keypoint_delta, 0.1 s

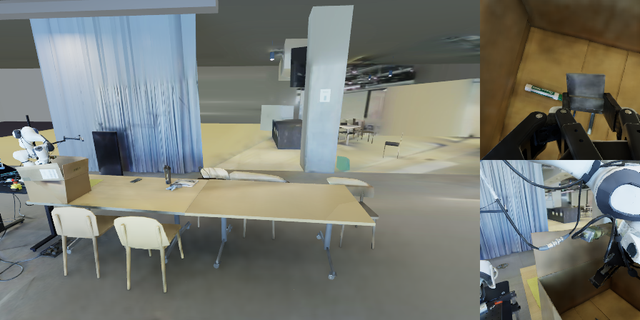R -2123 842 2432, -12 91 40, 98 4 19, 37. Camera 1130, 0 27 96, 100 0 0

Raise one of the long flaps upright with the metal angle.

R501524494500500484420496487
